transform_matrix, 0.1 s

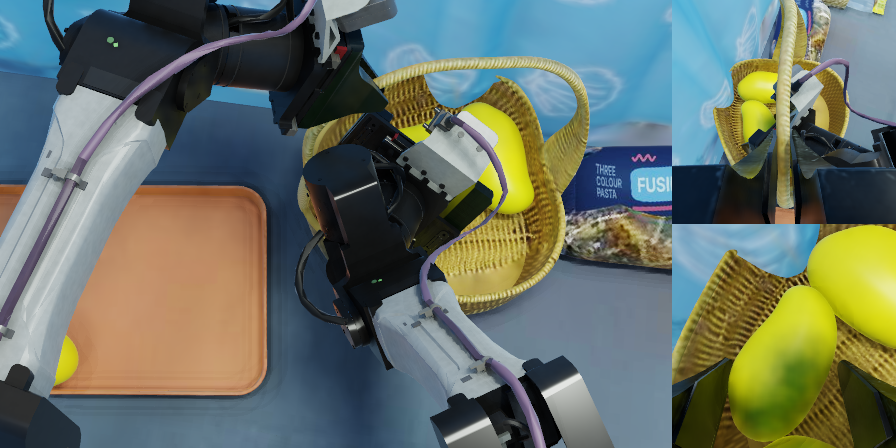R 480 -28 40, 86 -22 -47, -39 -86 -32, 86. L 451 3 254, 24 -87 -44, -94 -32 11, 9. Camera 58 -21 1047, 33 5 -94, 14 -99 0
right matrix: 0.334 -0.393 0.857 0.480 -0.461 -0.861 -0.215 -0.028 0.822 -0.323 -0.469 0.040; gripper: 0.086
left matrix: 0.235 -0.942 0.240 0.451 -0.384 -0.317 -0.867 0.003 0.893 0.112 -0.437 0.254; gripper: 0.009

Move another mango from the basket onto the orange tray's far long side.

right matrix: 0.333 -0.381 0.862 0.484 -0.458 -0.865 -0.205 -0.029 0.824 -0.326 -0.463 0.037
left matrix: 0.233 -0.943 0.238 0.451 -0.384 -0.315 -0.868 0.003 0.893 0.111 -0.435 0.254; gripper: 0.000
